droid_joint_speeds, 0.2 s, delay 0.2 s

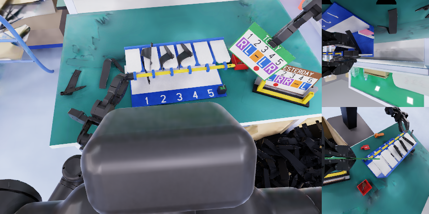R joints -101 -61 89 -68 -26 50 97, 515 -405 263, -4 46 -89, 79 -53 -31, 4. L joints 15 23 -18 -118 103 -3 1, 489 104 142, 90 -43 0, -1 0 100, 35. Camera 5 4 775, 50 -4 -87, -7 -100 0

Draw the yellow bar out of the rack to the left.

[-0.01, -0.18, 0.15, -0.18, 0.30, -0.23, -0.06, 1.00, 0.00, 0.00, 0.00, 0.00, 0.00, 0.00, 0.00, 0.66]
